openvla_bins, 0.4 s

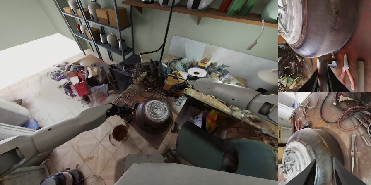R 284 -18 810, -70 33 63, 66 -3 75, 29. L -67 155 725, 57 21 80, -61 76 23, 15. Base. Head 0 54. Camera 837, -1 -59 -80

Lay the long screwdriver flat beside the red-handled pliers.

129 134 156 142 170 107 86 127 163 149 91 85 124 0 128 128 128 128 128
